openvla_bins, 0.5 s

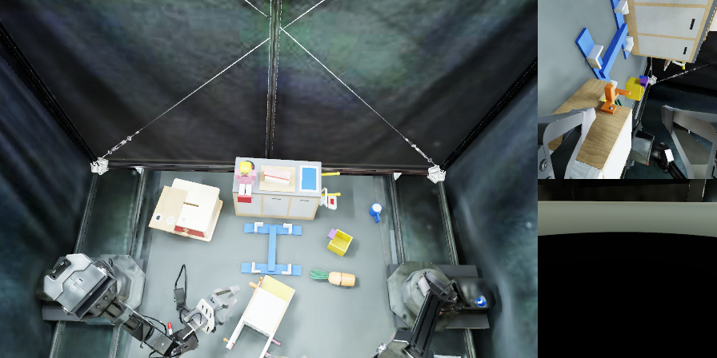R -11 517 1087, -89 -42 20, -46 79 -39, 39. L -95 326 1098, 64 -46 61, 18 -68 -70, 64. Camera 1245, 2 -44 -90

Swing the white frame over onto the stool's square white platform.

119 124 129 128 128 128 156 128 128 128 128 128 128 255
